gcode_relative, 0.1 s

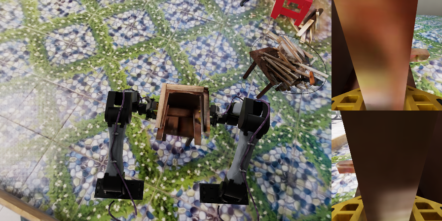R 384 -145 392, 16 98 -12, 99 -16 3, 30. L 398 59 384, -7 -99 -12, -100 7 1, 28. Camera -9 40 1336, 40 0 -92, 4 -100 2

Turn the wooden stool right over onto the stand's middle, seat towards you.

T1 G91 G1 X0.0 Y0.0 Z0.0 A0.0 B0.0 C0.0 S24.5
T2 G91 G1 X0.0 Y0.0 Z0.0 A0.0 B0.0 C0.0 S23.1
